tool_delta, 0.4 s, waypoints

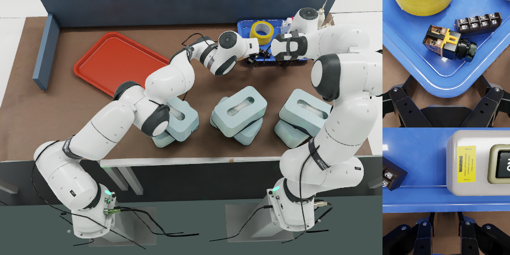R 438 1151 885, 3 99 11, 100 -3 3, 30. L 264 1162 920, 38 84 40, 72 0 -69, 88. Camera 1175, 0 90 43, 100 0 0

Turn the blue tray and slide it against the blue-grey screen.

R511500501503499500501 L503489508501501498499
